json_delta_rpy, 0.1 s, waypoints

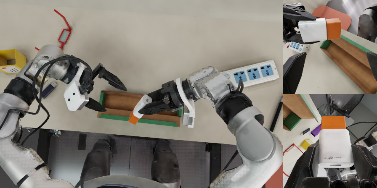R 238 -2 170, -39 82 -41, -68 4 73, 39. L 241 77 166, -28 -82 -49, -57 56 -60, 81. Camera 132 -12 852, 19 3 -98, 14 -99 0

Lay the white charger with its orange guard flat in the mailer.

{"right": {"position": {"x": 0.1, "y": 9.4, "z": 4.6}, "rotation": {"roll": 2.0, "pitch": 0.1, "yaw": 1.0}, "grip": 0.35}, "left": {"position": {"x": -0.1, "y": -1.9, "z": 5.3}, "rotation": {"roll": -2.1, "pitch": 1.1, "yaw": 0.7}, "grip": 1.00}}
